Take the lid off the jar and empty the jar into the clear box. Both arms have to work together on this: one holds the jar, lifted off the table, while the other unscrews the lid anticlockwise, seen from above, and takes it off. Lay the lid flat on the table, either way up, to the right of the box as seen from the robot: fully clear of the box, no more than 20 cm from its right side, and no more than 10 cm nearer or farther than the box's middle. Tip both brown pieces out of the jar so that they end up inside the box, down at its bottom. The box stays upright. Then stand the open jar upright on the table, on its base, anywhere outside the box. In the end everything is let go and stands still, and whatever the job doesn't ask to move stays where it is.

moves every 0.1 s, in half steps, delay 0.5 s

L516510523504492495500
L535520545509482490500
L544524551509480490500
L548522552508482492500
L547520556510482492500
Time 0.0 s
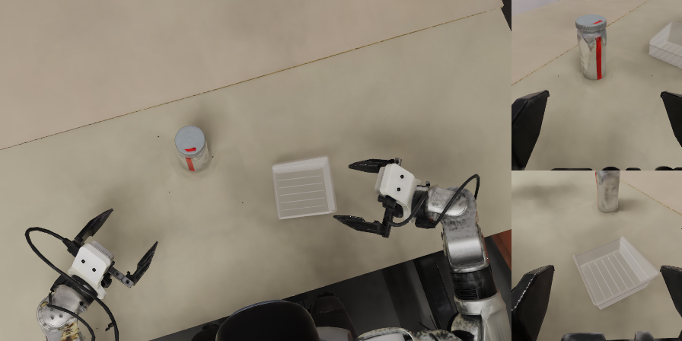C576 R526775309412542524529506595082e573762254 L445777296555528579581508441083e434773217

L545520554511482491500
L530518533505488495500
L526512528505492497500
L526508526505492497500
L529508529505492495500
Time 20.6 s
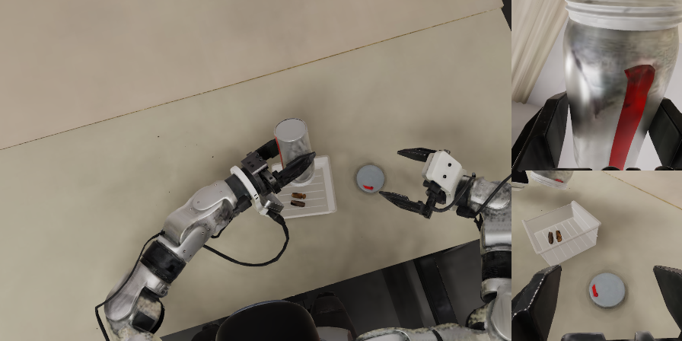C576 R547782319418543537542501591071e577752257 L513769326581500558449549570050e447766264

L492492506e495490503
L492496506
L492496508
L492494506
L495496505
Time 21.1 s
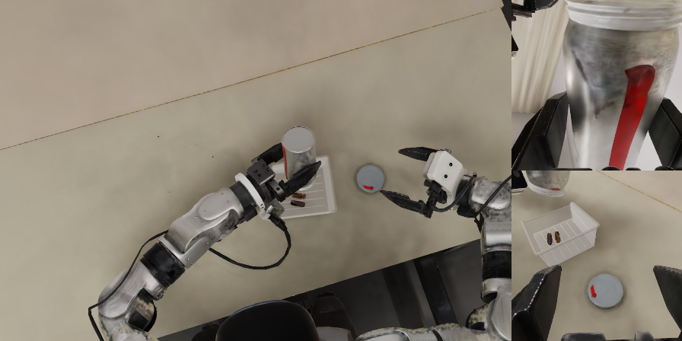C576 R547782319418543538542501591071e577752257 L514769324581501558445534576050e445764264

L497498503
hold
hold
hold
L498500501462500473490
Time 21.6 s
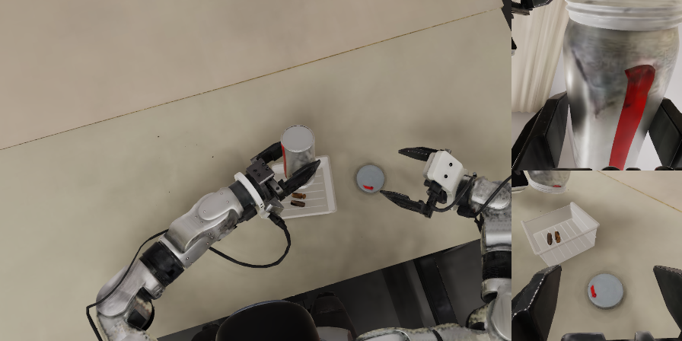C576 R547782319418543538542501591071e577752257 L514768324581500559444534576050e445763264

L500500500422500443490
L500502500394502423490
L502500499388502417490
L503496497388502416490
L501496496389502414490
L504494495391502414490
L501492496391502414490
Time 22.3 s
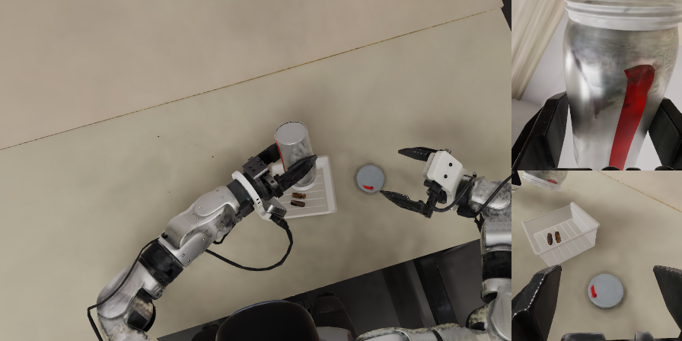C576 R547782319418543538542501591071e577752257 L513768325580500561453563562050e445765264

L501490496391502414490
L503490497391502412490
L481504480416504436490
L461514460443506457490
L463510461470508479490
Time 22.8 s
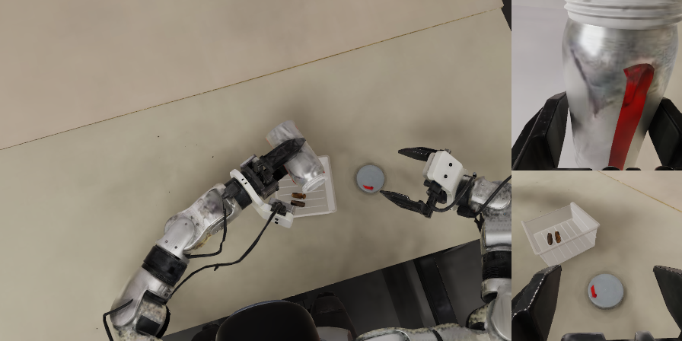C576 R547782319418543538542501591071e577752257 L512769326578503562513597479050e449771260

L467508460476508481490
L460514456472508480490
L468514458476508481490
L465514459476508481490
L460520456474508481490
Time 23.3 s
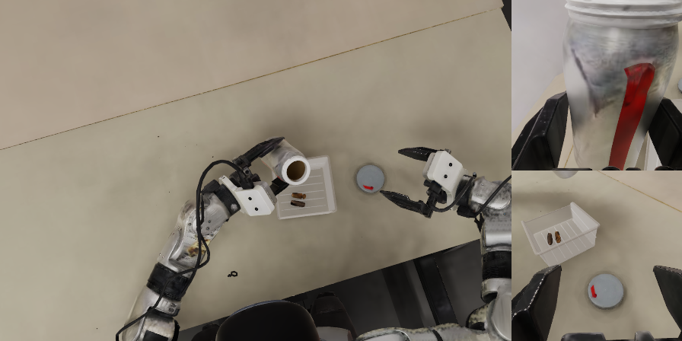C576 R547782319418543538542501591071e577752257 L506772323579505562548557434050e451777255

L467516462478506482490
L468522464476506481490
L470530465474506481490
L470536467476506483490
L480538476481504486490
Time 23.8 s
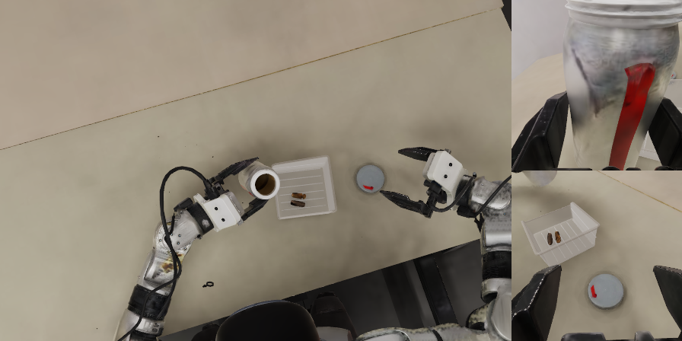C576 R547782319418543538542501591071e577752257 L495778315581508558553533422050e446779246

L490536483487504488490
L494536486488504491490
L497530487492504492490
L499524487493504494490
L503520488495504495490
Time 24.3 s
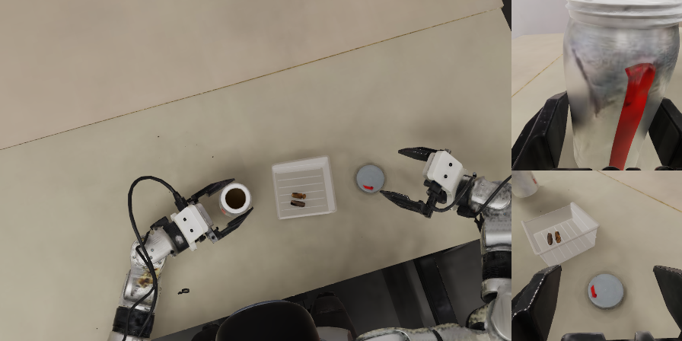C576 R547782319418543538542501591071e577752257 L487784309583509555554512417050e443780239

L503518488495504495490
L503518488495504495490
L503516488495502495490
L503516488495502495490
L506510491
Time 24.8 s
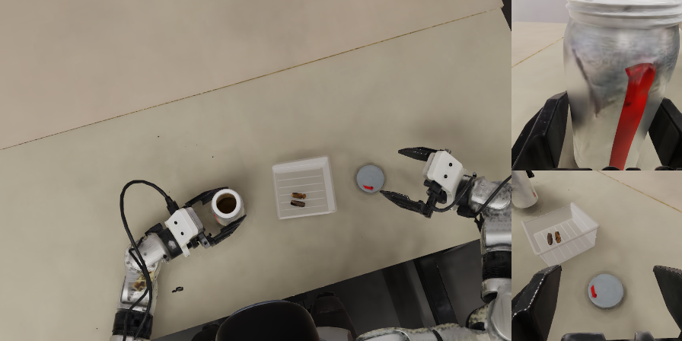C576 R547782319418543538542501591071e577752257 L485790308584509554554505416050e444781238

L506504491
L508500492
L508500492
L508500492
L508500492
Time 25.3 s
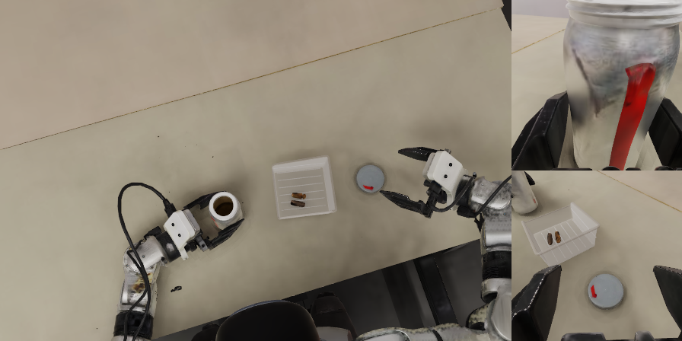C576 R547782319418543538542501591071e577752257 L484794307584509554554500416050e444781238

L508500494
L507500496
L505500497
hold
hold
hold
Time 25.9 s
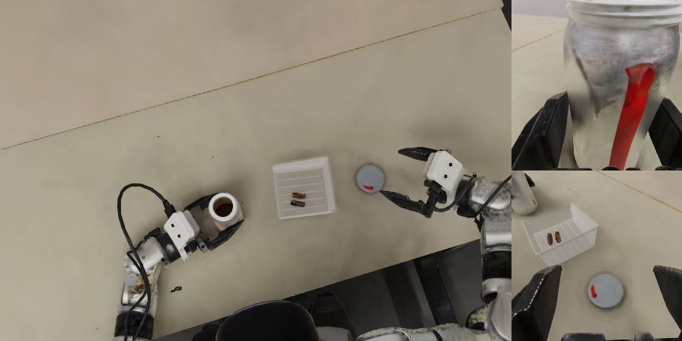C576 R547782319418543538542501591071e577752257 L484794307584508554554499416050e445781238

hold
L500500500500500500533
L500500500500500500533
L500500500500500500528
L500500500500500500509
hold
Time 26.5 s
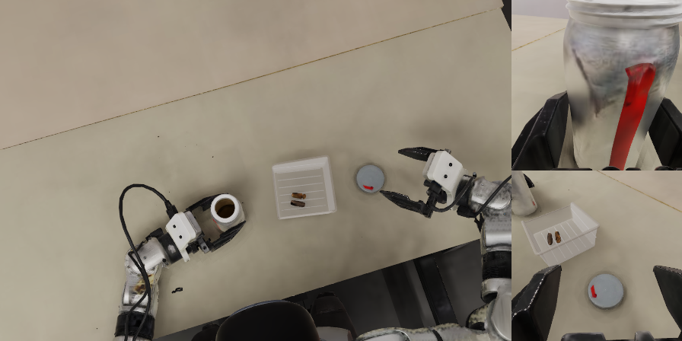C576 R547782319418543538542501591071e577752257 L485794307585508553553499415050e445781238

hold
hold
hold
L475490485
L452480470
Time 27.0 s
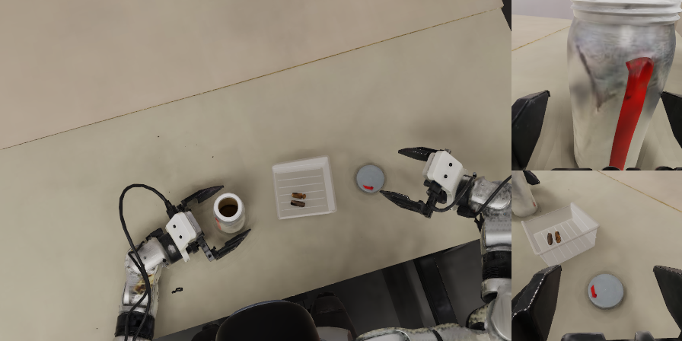C576 R547782319418543538542501591071e577752257 L485794307585508553553499415082e444781237

L441472467
L460474481
L451458476
L431442464
L445450473
L475468491
L493488502
L493496504
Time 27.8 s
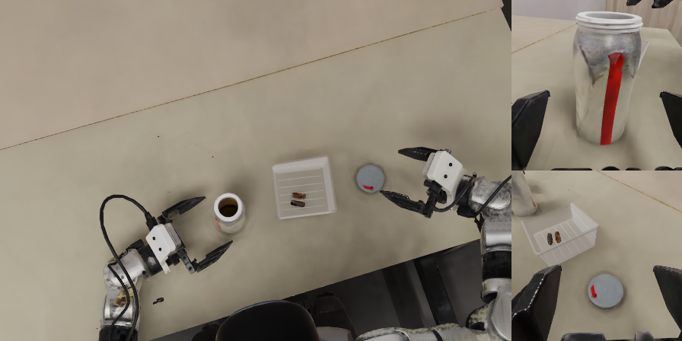C576 R547782319418543538542501591071e577752257 L477791301585508552552499415082e439779232

L493498502
L493500502
L493498502
L495500503
hold
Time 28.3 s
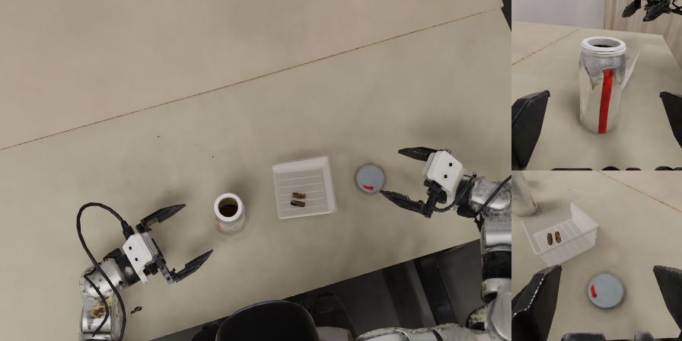C576 R547782319418543538542501591071e577752257 L470784297585508552552499415082e435776227

hold
hold
hold
hold
hold
hold
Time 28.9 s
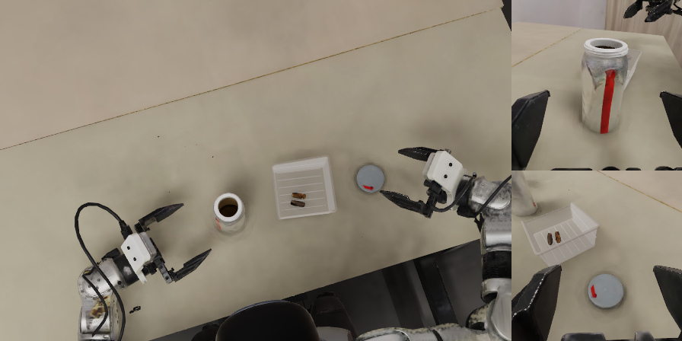C576 R547782319418543538542501591071e577752257 L469784297585508553553499415082e435776227

hold
hold
hold
hold
hold
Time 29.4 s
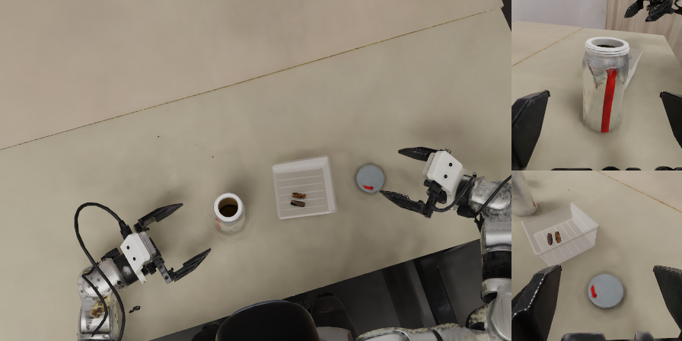C576 R547782319418543538542501591071e577752257 L469784297585508553553499415082e435776227

hold
hold
hold
hold
hold
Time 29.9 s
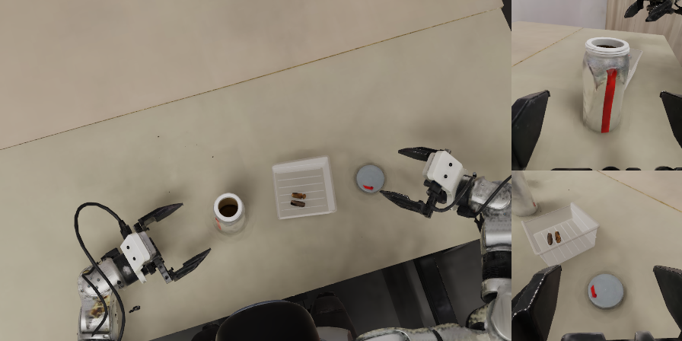C576 R547782319418543538542501591071e577752257 L469784297585508553553499415082e435776227

done
